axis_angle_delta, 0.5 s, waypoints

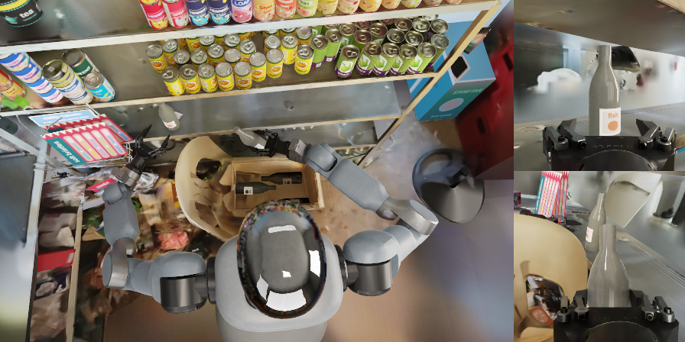R 504 27 -212, 48 79 -37, 88 -45 18, 57. L 586 379 -234, 82 -58 7, -58 -82 0, 86. Camera -9 31 951, 31 -1 -95, -9 -100 -2

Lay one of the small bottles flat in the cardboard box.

right position: -11.2 -9.1 -6.9; rotation: -0.92 0.21 0.32 29.0; gripper: 1.6
left position: 0.0 0.0 0.0; rotation: -0.78 0.57 -0.25 0.1; gripper: 8.6
